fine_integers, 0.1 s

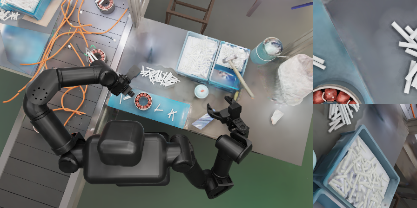R 263 -439 228, 75 32 -58, 39 -92 -1, 94. L 339 34 134, 9 -6 -99, -70 -72 -2, 56. Camera 99 -124 1268, 14 0 -99, -1 -100 0
26279,-43854,22768,-25826,-5100,-13343,9440,33921,3425,13386,28866,-11779,1579,5631

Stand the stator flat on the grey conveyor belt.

26279,-43854,22768,-25826,-5100,-13343,9440,31829,-962,11790,28799,-12394,357,5610
